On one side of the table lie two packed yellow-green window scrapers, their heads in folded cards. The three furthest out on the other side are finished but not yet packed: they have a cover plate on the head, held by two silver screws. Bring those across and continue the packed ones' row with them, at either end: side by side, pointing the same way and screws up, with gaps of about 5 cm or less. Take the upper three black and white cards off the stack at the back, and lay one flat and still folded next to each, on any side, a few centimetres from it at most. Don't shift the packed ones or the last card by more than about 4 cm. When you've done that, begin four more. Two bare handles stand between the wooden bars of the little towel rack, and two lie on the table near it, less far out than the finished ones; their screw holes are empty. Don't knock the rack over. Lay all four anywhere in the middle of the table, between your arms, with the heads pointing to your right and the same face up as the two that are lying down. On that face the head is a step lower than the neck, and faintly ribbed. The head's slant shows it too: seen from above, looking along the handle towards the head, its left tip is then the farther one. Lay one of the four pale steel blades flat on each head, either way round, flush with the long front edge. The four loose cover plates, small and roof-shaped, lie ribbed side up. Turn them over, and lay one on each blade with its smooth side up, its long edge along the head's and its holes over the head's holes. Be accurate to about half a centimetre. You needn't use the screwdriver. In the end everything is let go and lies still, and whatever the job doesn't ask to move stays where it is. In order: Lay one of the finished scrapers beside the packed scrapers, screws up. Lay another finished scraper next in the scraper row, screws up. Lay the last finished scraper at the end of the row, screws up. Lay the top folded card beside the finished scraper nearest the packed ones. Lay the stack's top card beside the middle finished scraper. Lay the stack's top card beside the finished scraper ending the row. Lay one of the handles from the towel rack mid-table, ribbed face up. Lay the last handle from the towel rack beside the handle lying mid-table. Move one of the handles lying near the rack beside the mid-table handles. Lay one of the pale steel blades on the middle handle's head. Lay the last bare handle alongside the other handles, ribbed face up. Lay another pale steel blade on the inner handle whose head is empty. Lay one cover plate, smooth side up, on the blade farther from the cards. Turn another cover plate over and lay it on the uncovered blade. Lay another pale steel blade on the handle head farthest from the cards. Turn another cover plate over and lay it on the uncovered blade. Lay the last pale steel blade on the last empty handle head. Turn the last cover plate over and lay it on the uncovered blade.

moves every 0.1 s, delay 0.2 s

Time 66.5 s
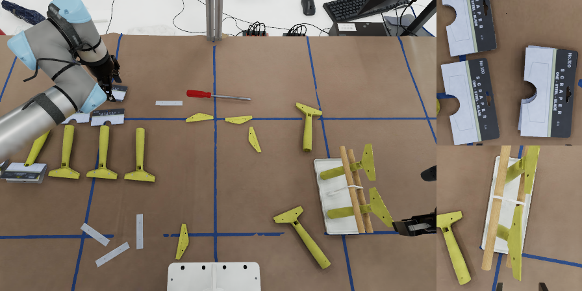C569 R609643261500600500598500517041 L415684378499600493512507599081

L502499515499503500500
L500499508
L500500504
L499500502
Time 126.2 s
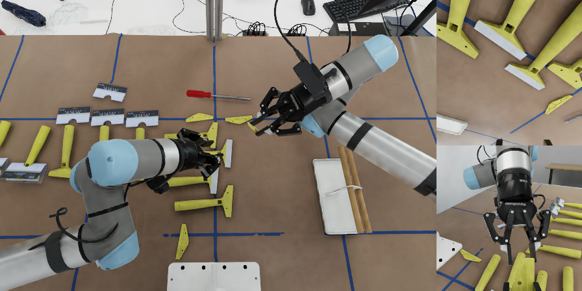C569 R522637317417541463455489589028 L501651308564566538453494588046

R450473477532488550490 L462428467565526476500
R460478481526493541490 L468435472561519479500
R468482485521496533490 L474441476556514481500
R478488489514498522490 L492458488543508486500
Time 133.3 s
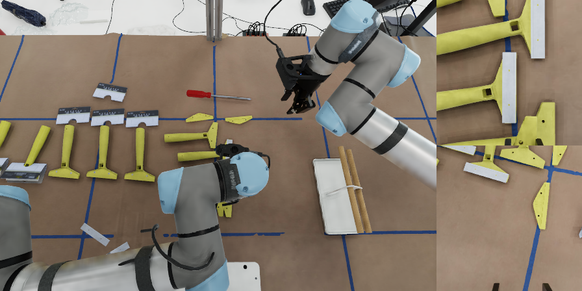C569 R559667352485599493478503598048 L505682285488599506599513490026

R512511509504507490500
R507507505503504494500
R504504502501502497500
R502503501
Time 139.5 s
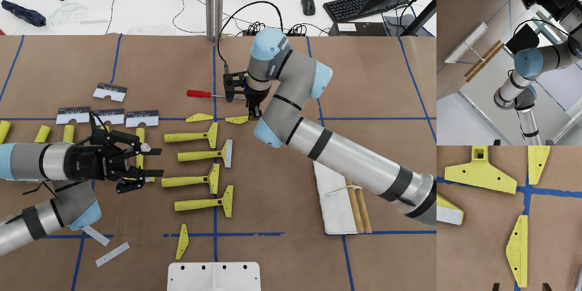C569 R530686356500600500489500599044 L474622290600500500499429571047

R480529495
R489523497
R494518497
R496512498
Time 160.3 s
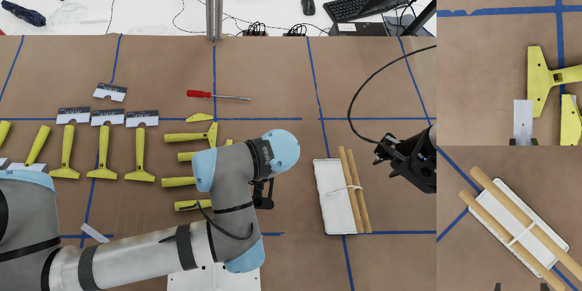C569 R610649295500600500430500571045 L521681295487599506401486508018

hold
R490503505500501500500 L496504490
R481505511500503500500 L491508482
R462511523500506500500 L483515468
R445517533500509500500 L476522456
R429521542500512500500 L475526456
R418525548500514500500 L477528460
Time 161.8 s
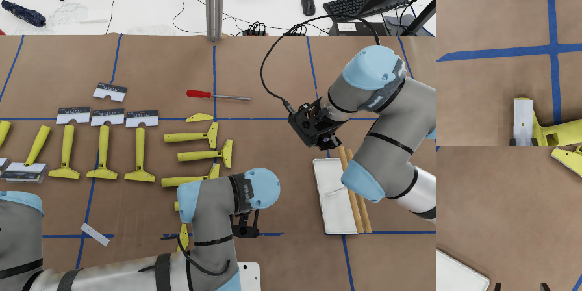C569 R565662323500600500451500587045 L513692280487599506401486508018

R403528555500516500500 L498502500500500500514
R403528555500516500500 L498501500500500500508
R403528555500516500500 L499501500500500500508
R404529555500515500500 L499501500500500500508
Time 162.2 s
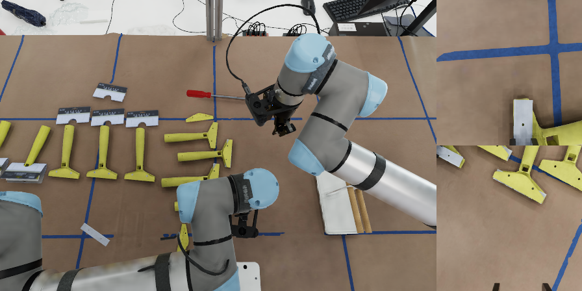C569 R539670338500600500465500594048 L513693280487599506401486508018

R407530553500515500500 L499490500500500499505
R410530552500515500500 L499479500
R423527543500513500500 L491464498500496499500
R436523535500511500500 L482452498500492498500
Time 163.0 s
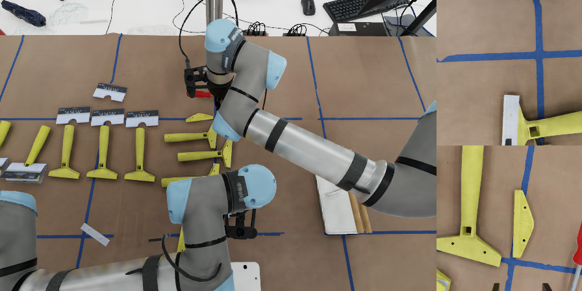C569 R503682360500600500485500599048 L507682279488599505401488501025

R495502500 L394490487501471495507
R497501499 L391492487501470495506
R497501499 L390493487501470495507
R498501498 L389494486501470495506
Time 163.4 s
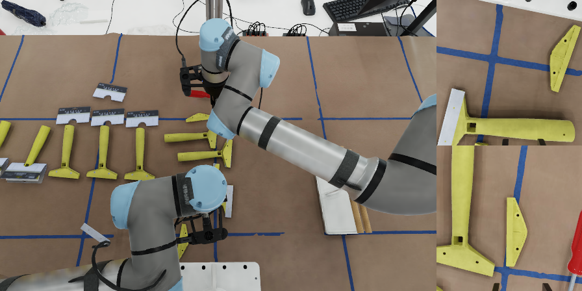C569 R501683361500600500486500599048 L483679276490599504403491478032

R498501498 L389494486501469495507
R498501498 L389494486501469496506
R498500498 L389494486500469496500
R498500498 L390495486500470496500
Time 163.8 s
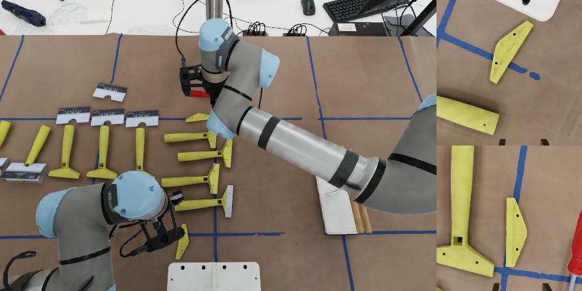C569 R501683361500600500486500599048 L457679272493600503411495454038

R498500498 L390498486500470496500
R498500499 L390501486500470496500
R498500499 L393505486500470496500
L397509486499471496500
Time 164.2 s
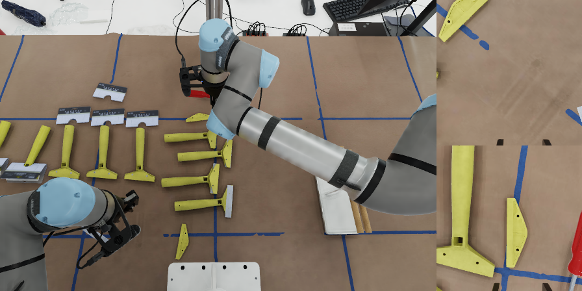C569 R501683360500600500486500599048 L433679269496600501424498436042

L413511488499475496500
L428512490499480497500
L450509494499486498500
L469506496500491499500
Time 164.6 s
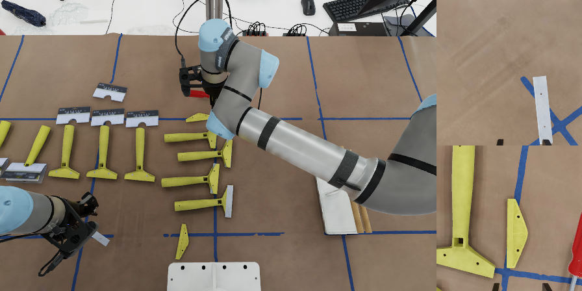C569 R501683360500600500486500599048 L407681265499600500443500418042

L483503498500495499500
L491501500
L496500500
L498499501
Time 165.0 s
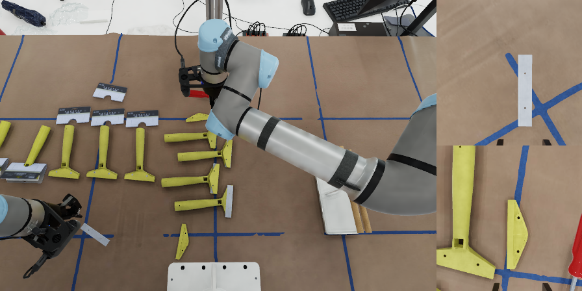C569 R501683360500600500486500599048 L400683264500600500448500414042

hold
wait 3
R493505499500500500495 L506503495500500500494
R485509497500500500495 L514507489500500500494
R474518495500500500490 L527514480500500500488
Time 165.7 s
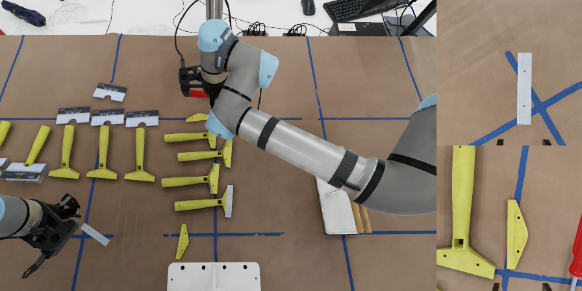C569 R501683360500600500486500599048 L400683264500600500449500414042

R466526493500500500490 L538521472500500500488
R470530494500500500494 L535527475500500500492
R476532495500500500495 L529531479500501501494
R485528497 L520529486
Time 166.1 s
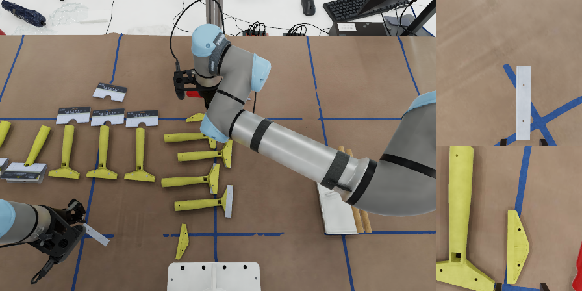C569 R496687359500600500486500599041 L405686261500600500449500414033

R491524498 L512526491
R496518499 L507521495
R498513499 L504516497
R499508499 L503511498
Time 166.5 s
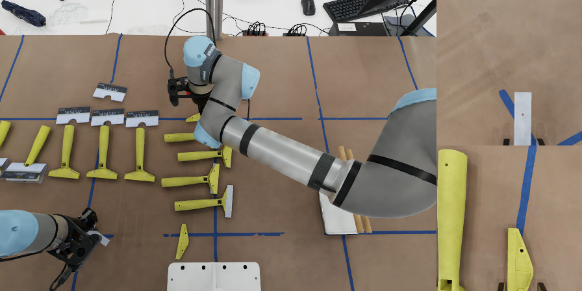C569 R491694358500600500486500599038 L410693257499600500449500414029

R499505500 L503507498
R499503500 L502504498
L502502499
L502501499
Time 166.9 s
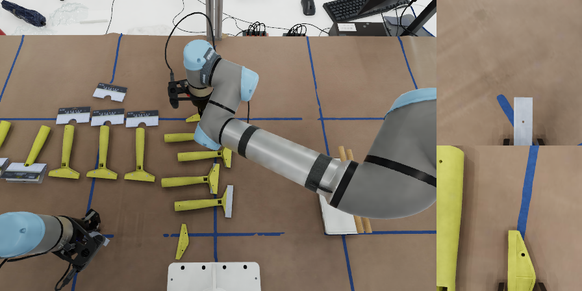C569 R491696358500600500486500599038 L410696256499600500448500414029

L502501499
R500500500500500500463 L502500499500500499470
R500500499500500500463 L502500499500500499470
R500500499500500500463 L502500499500500499470
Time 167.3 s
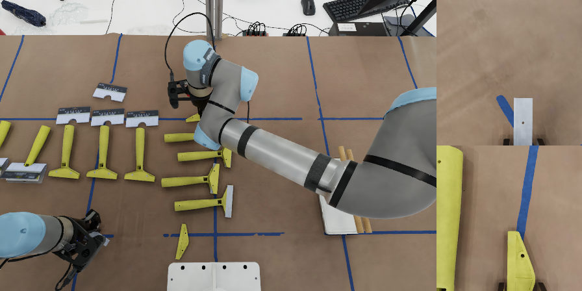C569 R491696358500600500486500599038 L410696256499600500448500414029

hold
R503498498500500500473 L500501499500500500481
R503499499500500500473
R503499499500500500473
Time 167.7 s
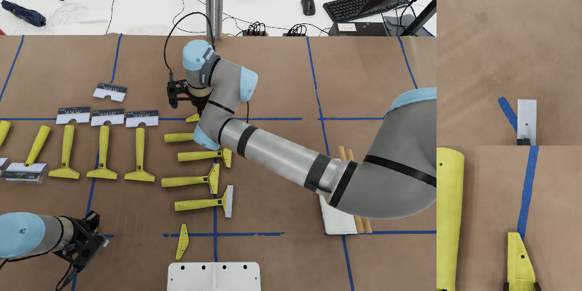C569 R490696358500600500486500599028 L411696256500600500448500414001

R503499499
R502500499
R502500500
R502500500
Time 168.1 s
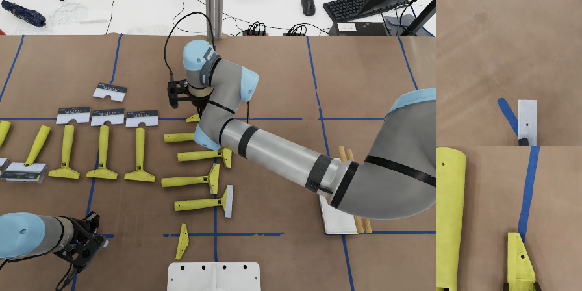C569 R491695358500600500486500599028 L411696256500600500449500414000

R502500500
R502500500
R502500500
R502500500
R502500500
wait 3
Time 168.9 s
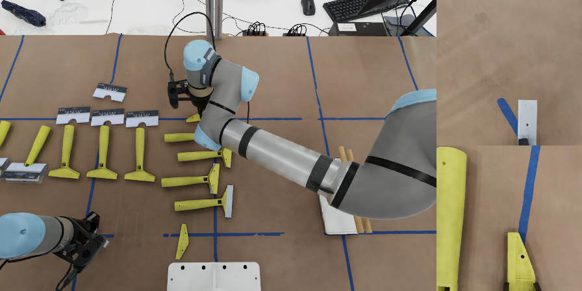C569 R491695358500600500486500599028 L411696256500600500448500414000

R500493501 L499488500
R500487501 L499476500
R500473500499501503490 L506457505504508493514
R500461500497502506490 L515440511508515484507
R499449490493505515490 L535437526516526475518
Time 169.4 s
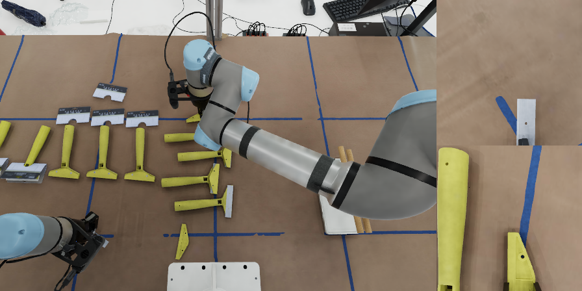C569 R491694357500600500486500599028 L411693256500600500448500415000

R499441480488508523490 L554438539523534467518
R498439465484510530490 L566433548531539463520
R498439453481512534490 L573427552537542460521
R498441444479512536490 L572420553543541461527
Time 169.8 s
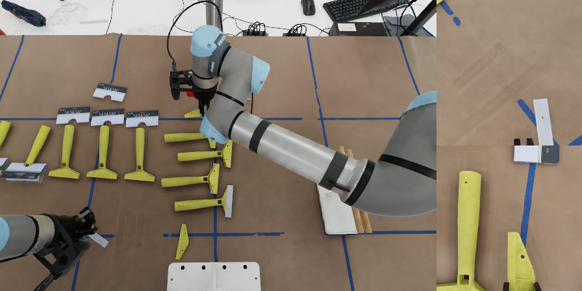C569 R491682354487599493490505599028 L420679262523597511433524430015

R498442438477512537490 L571413553548540462523
R499443434475512538490 L570409552553537463521
R500444432474511537490 L569407551557533465518
R501445431473510537490 L568406551561528466510
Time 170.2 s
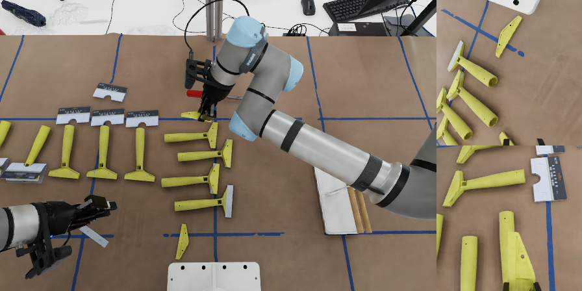C569 R489670343460590482497519598028 L435663273555580526429560465034

R502446431472509536490 L567405550563524467506
R504448431471508536490 L567409549564518469500
R504447429469507536490 L566413548564513471500
R503447425467505537490 L560434541551508477500
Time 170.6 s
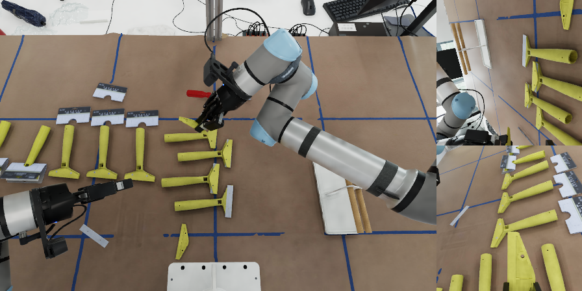C569 R488655326431565469497540592028 L454639287584538539451583525048

R502443423466504539490 L555453535538504483500
R502444425466503538490 L539472524523501489500
R503446428467502537490 L526484516513500494500
R504454439472501531490 L514491509507500497500
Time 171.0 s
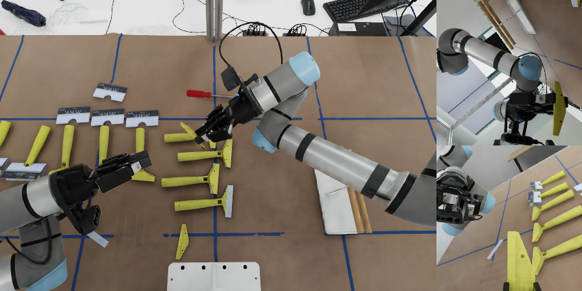C569 R488645312415537462489557581028 L469624296591505542468574560048

R504463452477500525490 L507494505504500498500
R503475468485499516490 L503496503
R502486481491499509490 L501497502
R501493490495499505490 L501497502
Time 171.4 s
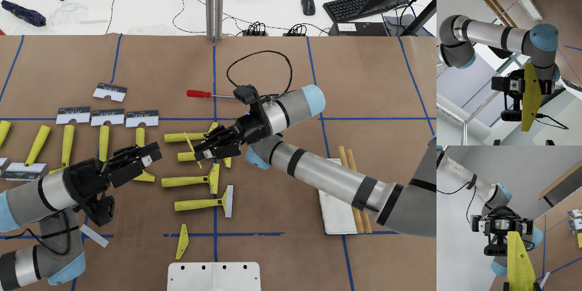C569 R489634298409506458473569567028 L472623298591501542470571564048

R500497495497500502490 L500497502
R500499497 L500497502
R499500498 L500498501
L500498501
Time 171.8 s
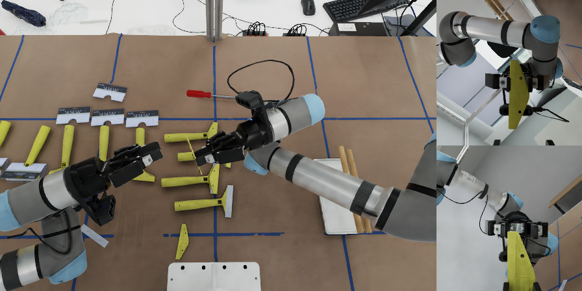C569 R490632296409501458471570565028 L472622298591500542470571564048

hold
hold
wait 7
L511507497
L522513494500501501500
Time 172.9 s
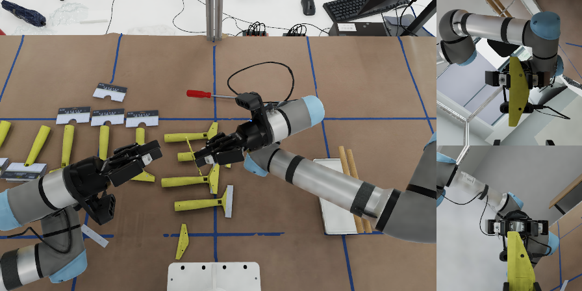C569 R490632295409500458471571564028 L472622299591500542470571564048

L535518495
L546521496500502503500
L544517500
L539512504
L529508504
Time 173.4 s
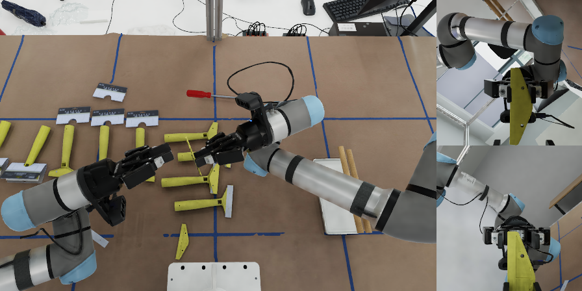C569 R489632295409500458470571564028 L479625298591500542470570565048

L521506505
L514504503
L508503502
L504502501500500500493
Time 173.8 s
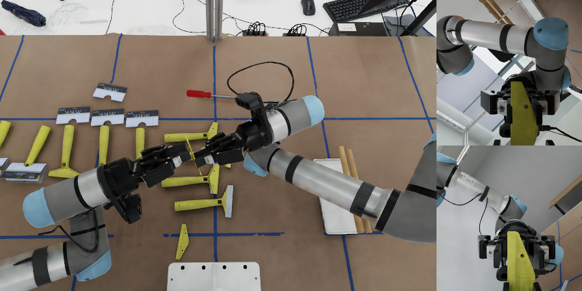C569 R489632295409500458470571564028 L487627299591501541470570565048

L502502501500500500493
L501502500500500500489
L500502500500500500489
L500502500500500500460
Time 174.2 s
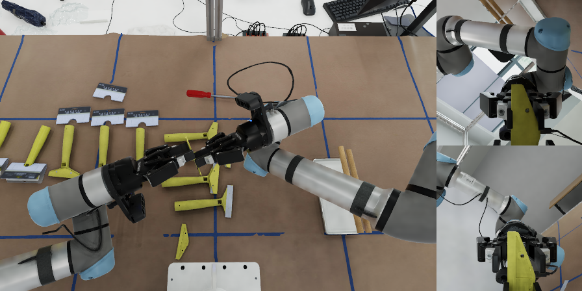C569 R489632295409500458470571564028 L488627299591501541470570565045

L499502500500500500460
L499502500500500500461
L499501500500500500463
L500501500500500500472
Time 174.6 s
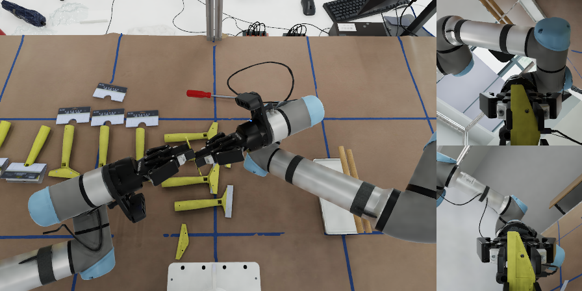C569 R490632295409500458470571564028 L488627300591501541470570565027

L500501500500500500472
R500500501500500500517 L500501500500500500472
R500500501500500500517
R500500501500500500517
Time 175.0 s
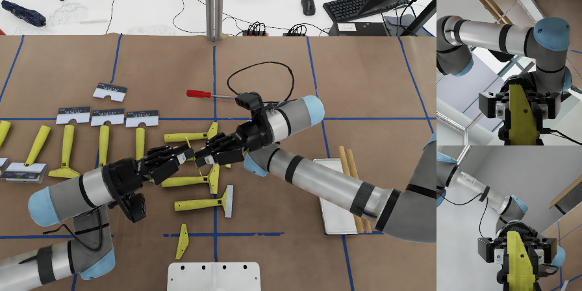C569 R489632295409500458470571564028 L488627300591501541470570565027

R500500501500500500517
R508500504500500500510
R515500507
R533500513502500496500
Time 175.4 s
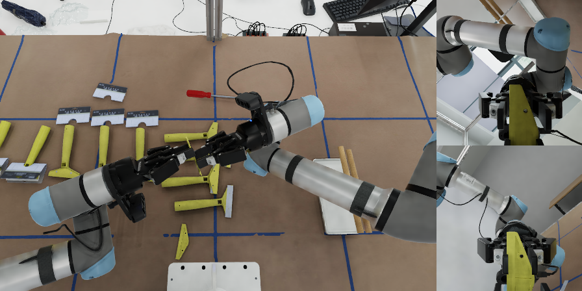C569 R490632295409500458470571564045 L489627300591501541470570565027

R548502518504500492500
R566505517508500484500 L489500495499500501490
R579508514511500477500 L479500490
R588511507513500471500 L479511486494498510490
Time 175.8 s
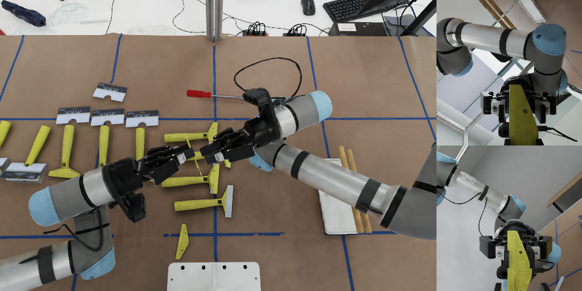C569 R498632299409505458473571565045 L488627300591501541470570565027

R594513502514500468500 L483522484490497517490
R597513497515500466500 L502541487483495530490
R598514494515499465500 L519557491478494540490
R599514492515499465500 L533569494473492548490
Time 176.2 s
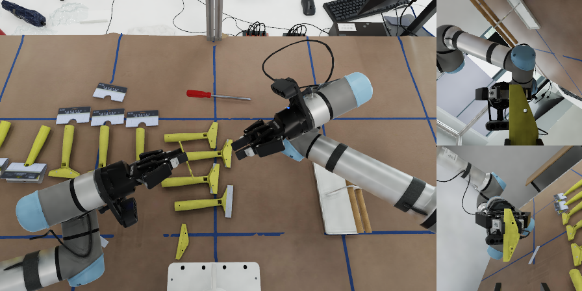C569 R518636302414531460490567574045 L484631297590512542462570561027

R600513491515499465500 L541576495471491553490
R600513490515499465500 L544579496470490555490
R602514490515499465500 L547581495469488557490
R606515490516499463500 L550581495469487560490
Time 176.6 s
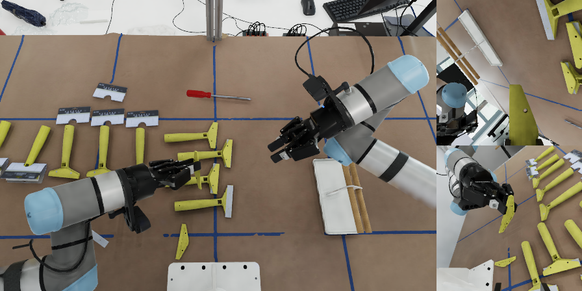C569 R538639301425556466506558581045 L491645296578548541437563546027

R611516489516499462500 L553581495468486562490
R615516489517499460500 L557575495469485563490
R619516488517499459500 L561570495469485564490
R621516487517499458500 L557554495473486557490
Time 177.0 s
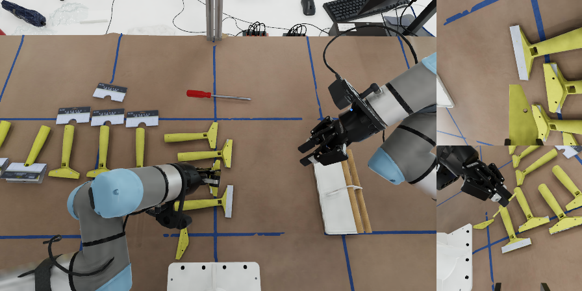C569 R560642301444579475521543588045 L504666295542586529410535526027

R619515487517499459500 L551537495477488549490
R609513488515499462500 L536518496485491534490
R598511490514499466500 L522507497491495521490
R579509491511499472500 L512501498495497511490
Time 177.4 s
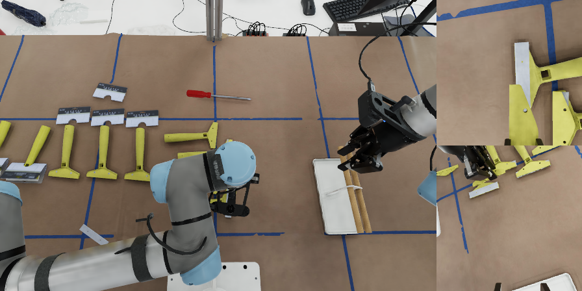C569 R588646299473596489532520592045 L518680295497599510401495512027

R564507493509499477500 L505500500498499505490
R543504495506499485500 L502499500
R526502496504499491500
R514501497502499495500
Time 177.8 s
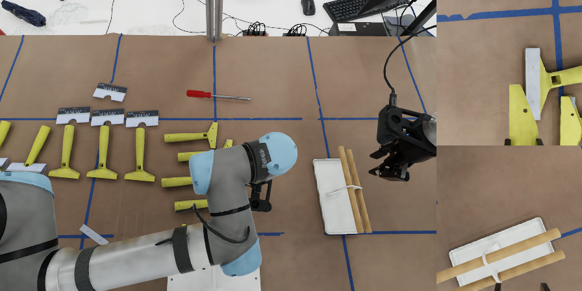C569 R605649298494600497535505594045 L520681294487599506401487510027

R506500498
R503500498
hold
hold
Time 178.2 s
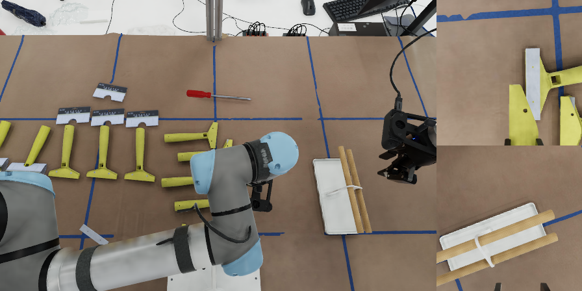C569 R610649297500600500534500594045 L520681294487599506401486510027

hold
hold
hold
hold
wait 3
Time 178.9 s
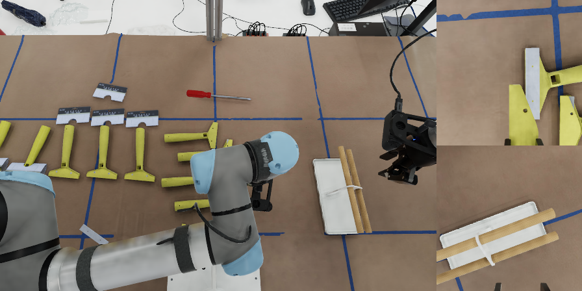C569 R610649297500600500534500594045 L520681294487599506401486510027

hold
L495505494
L490509488
L482517477
L474525467
L475528469
L477529473
L483527481
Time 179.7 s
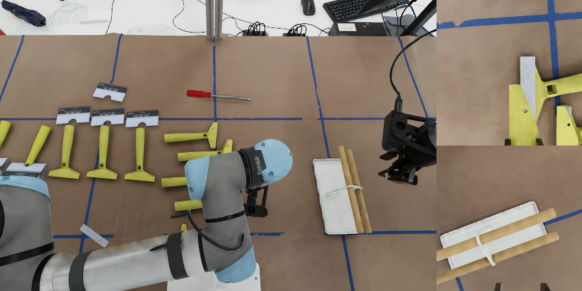C569 R610649297500600500534500594045 L516684289487599506401487510027

L488524488
L493519493
L495516496
L496512497
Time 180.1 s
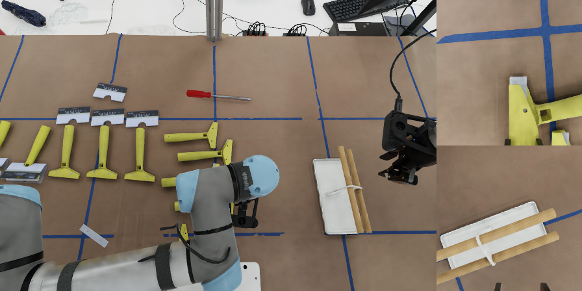C569 R610649297500600500534500594045 L513690286487599506401487510027

L497509497
L498506498
L498505498
L498504498499500501514
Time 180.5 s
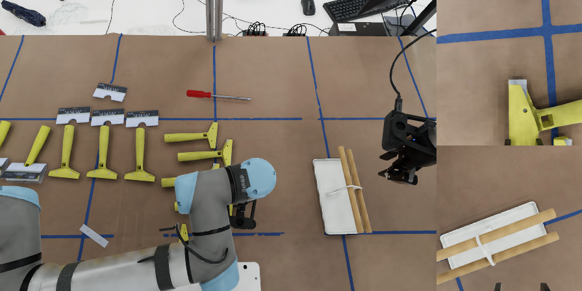C569 R610649297500600500534500594045 L512692285487599506401487510027

L498504497499500501508
L498503497499500501508
L499503498500500500508
L499492498500501500506
